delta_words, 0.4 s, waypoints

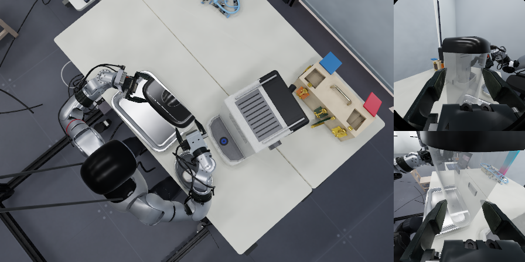R -37 1166 200, -43 25 87, 89 -1 45, 63. L -156 1119 310, 93 -23 -30, -31 1 -95, 67. Camera 1356, 0 99 15, 100 0 0

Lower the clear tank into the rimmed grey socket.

R right 122 up 16 near 92 tipaway 2 cw 15 tipright 4 close 39 L right 150 up 9 near 65 tipaway 2 cw 15 tipright 3 close 41
